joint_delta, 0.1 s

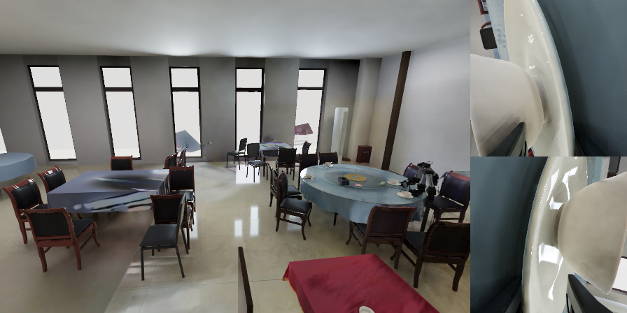R joints 51 137 55 44 52 -58, 381 -139 -56, 91 -13 -39, 39 -4 92, 31. L joints -69 138 59 -56 -58 -47, 208 257 -54, 65 66 -38, -30 -24 -92, 31. Camera 17 3953 1235, 67 -69 -25, -72 -70 0

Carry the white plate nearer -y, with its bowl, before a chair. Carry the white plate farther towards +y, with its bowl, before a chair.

R494504505504482493469 L514481477552483532495
